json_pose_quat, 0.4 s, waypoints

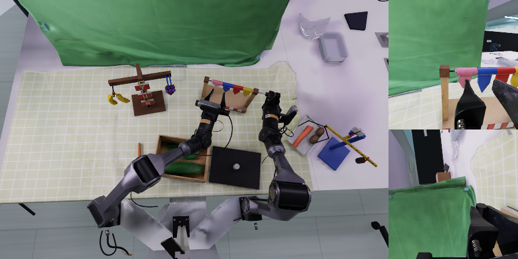R 439 -386 185, 91 -25 -34, -33 8 -94, 17. L 451 -163 179, 93 -37 -2, -37 -93 2, 41. Camera 22 1 1045, 30 -7 -95, -4 -100 6
{"right": {"position": [0.439, -0.386, 0.185], "rotation": [0.345, -0.497, 0.650, -0.459], "gripper": 0.017}, "left": {"position": [0.451, -0.163, 0.179], "rotation": [0.140, 0.704, -0.127, 0.685], "gripper": 0.041}}

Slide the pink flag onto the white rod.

{"right": {"gripper": 0.011}, "left": {"position": [0.448, -0.156, 0.234], "rotation": [0.218, 0.678, -0.134, 0.689], "gripper": 0.042}}
